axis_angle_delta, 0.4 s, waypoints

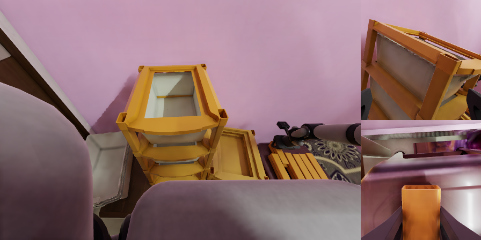R 454 -474 96, 34 -3 -94, -6 -100 1, 32. L 239 333 475, 73 -67 14, -67 -68 29, 89. Base. Camera 64 59 721, 69 1 -72, 0 -100 -1

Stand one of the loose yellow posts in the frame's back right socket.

right position: 0.5 0.5 1.4; rotation: 0.14 -0.57 0.81 0.7; gripper: 2.1
left position: 0.0 0.0 0.0; gripper: 9.0
base: 0.0 0.0 0.0
